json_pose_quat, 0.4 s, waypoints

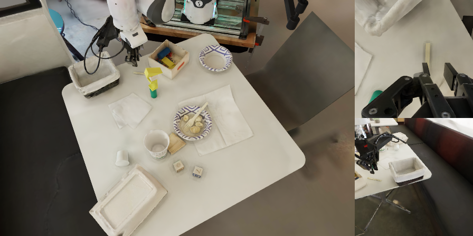R 407 -210 81, -2 0 -100, -100 -2 2, 28. Camera 1040 103 890, -44 -9 -89, -20 98 0
{"arm": {"position": [0.407, -0.210, 0.081], "rotation": [0.005, 0.715, -0.699, -0.006], "gripper": 0.028}}

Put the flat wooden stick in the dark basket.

{"arm": {"position": [0.408, -0.201, 0.044], "rotation": [0.000, 0.721, -0.693, 0.001]}}
